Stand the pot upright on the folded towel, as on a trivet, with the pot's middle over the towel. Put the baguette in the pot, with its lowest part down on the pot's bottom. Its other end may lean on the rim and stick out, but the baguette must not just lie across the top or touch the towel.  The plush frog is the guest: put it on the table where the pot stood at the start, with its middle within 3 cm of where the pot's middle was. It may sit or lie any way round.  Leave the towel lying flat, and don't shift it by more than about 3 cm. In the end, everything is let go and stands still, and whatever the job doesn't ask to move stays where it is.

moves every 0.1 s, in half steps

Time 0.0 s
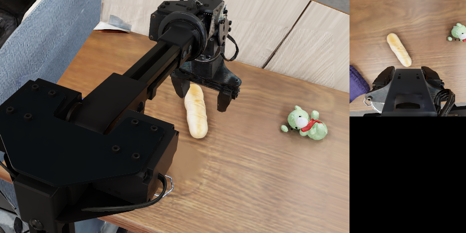C555 R513623349505600507410501543050

R489504491500484502500
R478510478496470506500
R472514472493464507500
R474508476498464506500
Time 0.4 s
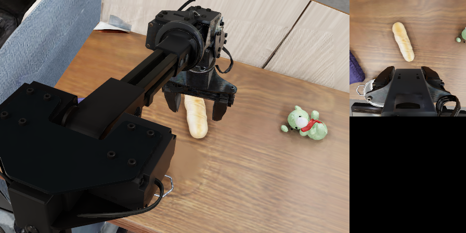C555 R510626345500600503403499524050

R472508476498466506494
R470508475498464506494
R468508475498464506494
R470508475498464506500
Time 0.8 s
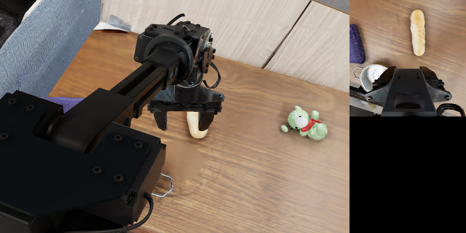C555 R504628340496600501400496497044

R468508475497462508500
R468508475497464508500
R479504484498480504500
R483502487500482502495
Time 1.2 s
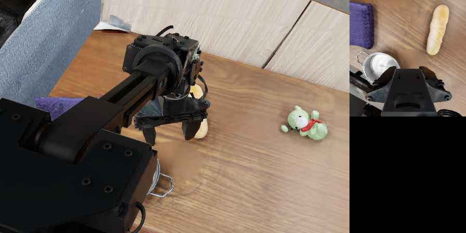C555 R500630336492600498403492477042

R481504484500476504495
R479506484498478504500
R487502491498488502500
R489502491500488502500
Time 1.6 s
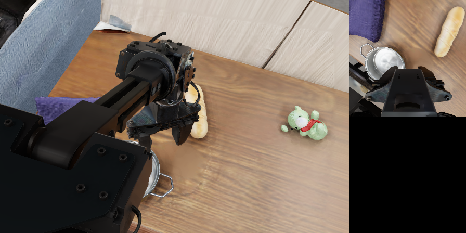C555 R498631334490599496407490465038

R487502489500484504500
R485504489498484504500
R485504489498486502500
R485502489498486502500
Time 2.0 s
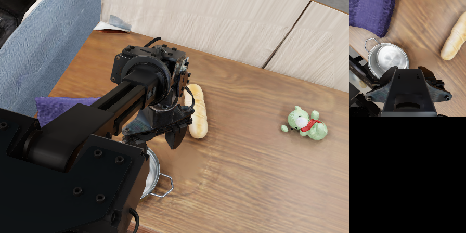C555 R495632332489599494411488455038

R491500493500490502500
R494500496
R496500496
R496498498
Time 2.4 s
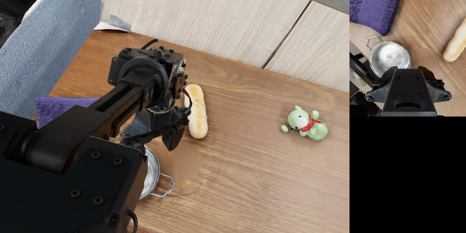C555 R495632332489599494413487453038

R496498498
hold
hold
R496500498
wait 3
R498514502
R498528502
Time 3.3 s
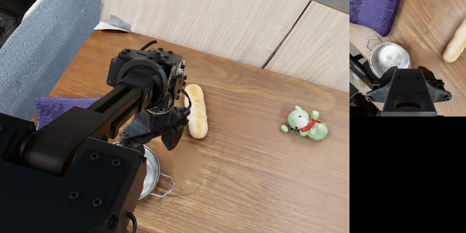C555 R495632332489599496413489452038

R496542502
R496548500
R496548496494500501500
R496540496
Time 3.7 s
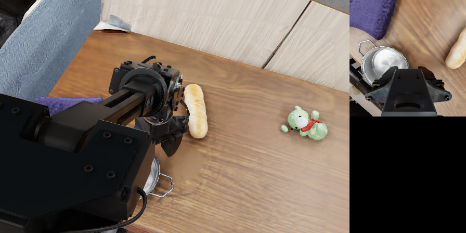C555 R494639333490599497413490452038

R498530496
R498522496
R498514496496500502463
R498510496496500502463
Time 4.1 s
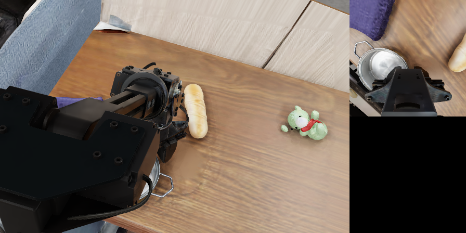C555 R494641333489599496413489452017

R500508498498500502477
R500508498498500500492
R500508496498500500492
R500508498498500500492
R500486498498502500492
R500462498498504500492
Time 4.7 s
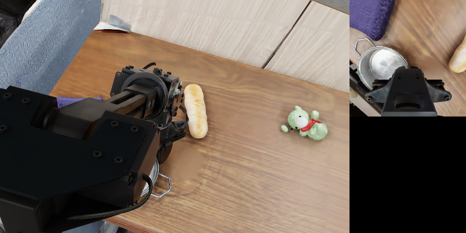C555 R494641332489599495413488452010

R487438511498516500492
R472420524500528500492
R458440545504526498492
R446468550504522498492
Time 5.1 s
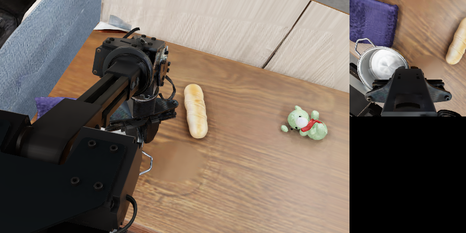C555 R488630337488599497405488470010

R444486544500518500492
R445496538498514502492
R451506534498514502492
R457510529496512500492
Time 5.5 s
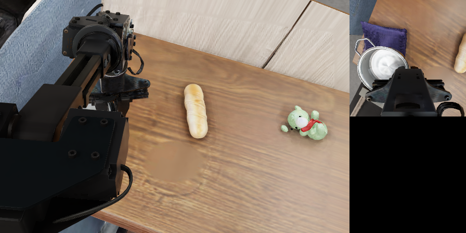C555 R479627345488599500402488482010

R466506525496510500492
R476506518498506500492
R483508513498506500492
R485510513496508500492
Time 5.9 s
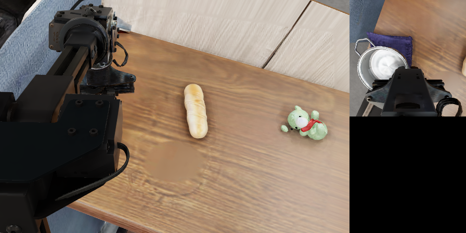C555 R474628348487599501402488487010

R485508513498506500492
R487510511498504500492
R487508511498506500492
R487506511498506500492
